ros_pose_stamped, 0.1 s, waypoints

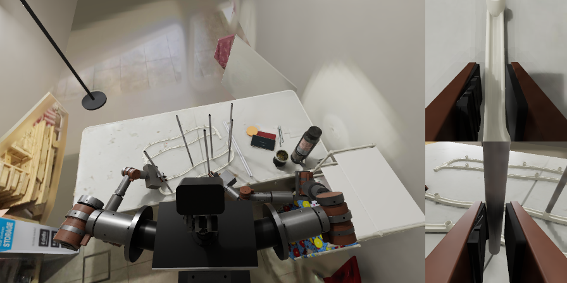R 366 -2 134, 70 61 -36, 65 -76 -1, 11. L 389 307 23, 18 -54 -83, -95 -30 -1, 15. Camera -151 -38 1366, 52 2 -85, -1 -100 -3
right_pose: {position: {x: 0.3664, y: -0.0020, z: 0.1336}, orientation: {x: -0.774, y: -0.285, z: -0.529, w: 0.200}}
right_gripper: {position: 0.0114}
left_pose: {position: {x: 0.3887, y: 0.3072, z: 0.0227}, orientation: {x: 0.770, y: -0.566, z: 0.241, w: 0.171}}
left_gripper: {position: 0.0152}

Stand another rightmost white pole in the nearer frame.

right_pose: {position: {x: 0.3664, y: 0.0098, z: 0.1326}, orientation: {x: -0.773, y: -0.287, z: -0.529, w: 0.200}}
right_gripper: {position: 0.0065}
left_pose: {position: {x: 0.3887, y: 0.3073, z: 0.0227}, orientation: {x: 0.769, y: -0.566, z: 0.240, w: 0.172}}
left_gripper: {position: 0.0080}
